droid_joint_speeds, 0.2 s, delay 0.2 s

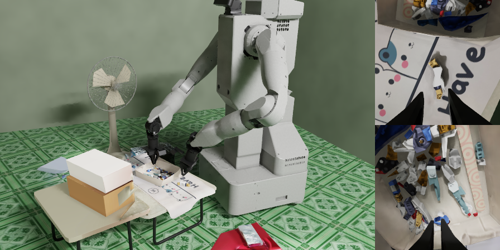R joints -35 -20 65 72 39 -32 72, 535 -14 79, 0 2 -100, 97 24 0, 8. L joints 41 53 -91 -101 66 37 -16, 419 160 81, 24 -24 -94, -71 -71 1, 27. Camera 958 1705 940, -32 -88 -34, -94 34 0

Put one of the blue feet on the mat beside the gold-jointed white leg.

[0.04, 0.06, -0.04, -0.15, -0.17, 0.48, -0.14, 0.73, 0.00, 0.00, 0.00, 0.00, 0.00, 0.00, 0.00, 0.70]
